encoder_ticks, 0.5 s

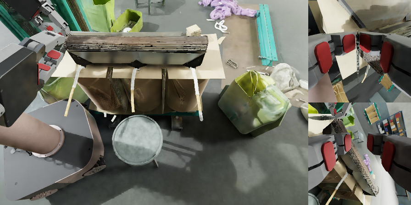R joints -107 75 -136 130 21 -42 94, 385 -17 827, 41 84 -35, 57 6 82, 40. L joints -84 -112 75 -119 -15 93 -40, 369 286 616, 38 -46 -80, 72 -40 57, 7. Camera 502 -482 1174, 16 42 -89, 90 -42 -3
831,2902,495,3530,2290,1572,3113,40,1092,770,2899,698,1880,3110,1589,7

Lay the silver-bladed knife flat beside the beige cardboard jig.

827,2908,492,3530,2276,1567,3114,41,1104,765,2897,716,1879,3083,1601,6
